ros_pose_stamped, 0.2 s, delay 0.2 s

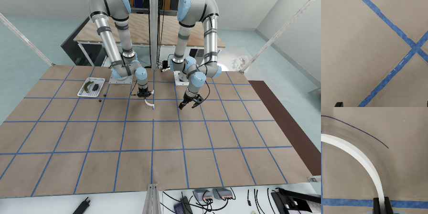R 331 -82 50, -1 0 -100, 5 -100 0, 7. L 467 258 133, 0 0 -100, 68 -73 0, 88. Camera 866 9 805, -50 7 -86, 3 100 6
right_pose: {position: {x: 0.3311, y: -0.0821, z: 0.0497}, orientation: {x: 1.000, y: 0.027, z: -0.005, w: 0.000}}
right_gripper: {position: 0.0074}
left_pose: {position: {x: 0.4674, y: 0.2579, z: 0.1327}, orientation: {x: -0.931, y: -0.365, z: -0.003, w: 0.001}}
left_gripper: {position: 0.0878}

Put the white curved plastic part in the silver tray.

right_pose: {position: {x: 0.3347, y: -0.0851, z: 0.0521}, orientation: {x: 1.000, y: 0.027, z: -0.003, w: 0.000}}
right_gripper: {position: 0.0000}
left_pose: {position: {x: 0.4673, y: 0.2579, z: 0.1326}, orientation: {x: -0.931, y: -0.366, z: -0.002, w: 0.001}}
left_gripper: {position: 0.0883}
